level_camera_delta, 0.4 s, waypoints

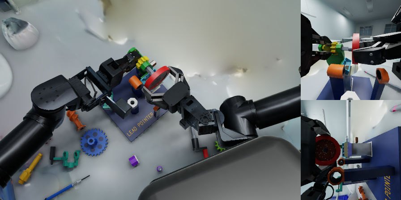R 15 724 260, -64 23 73, -76 -4 -65, 96. L -50 718 320, 69 31 65, -24 95 -21, 22. Camera 907, 0 97 25, 100 0 0

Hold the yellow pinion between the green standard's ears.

R494500508502500499475 L500500500500500500478
